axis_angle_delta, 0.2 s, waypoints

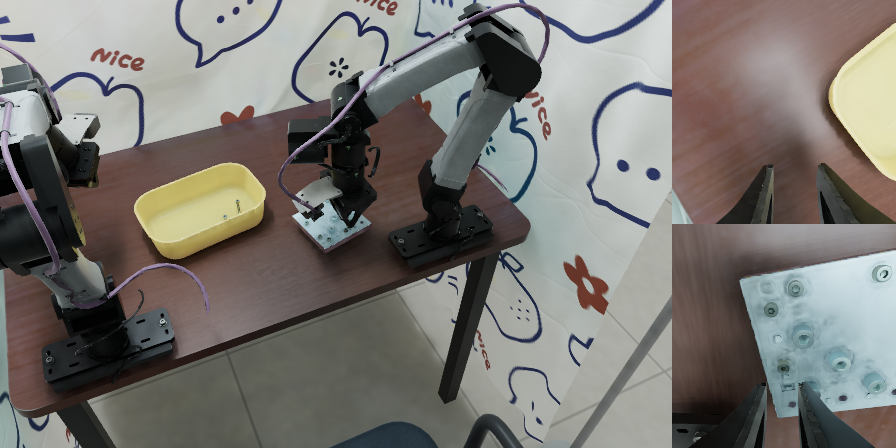R 69 -144 69, 0 -1 -100, 100 6 0, 18. L 252 276 164, 37 -20 -91, -47 -88 0, 24. Camera -623 190 828, 64 -29 -71, -41 -91 0

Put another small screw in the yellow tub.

right position: 0.1 0.2 -1.0; rotation: -0.09 0.61 -0.79 0.5; gripper: 1.6
left position: 0.0 0.0 0.0; gripper: 2.4
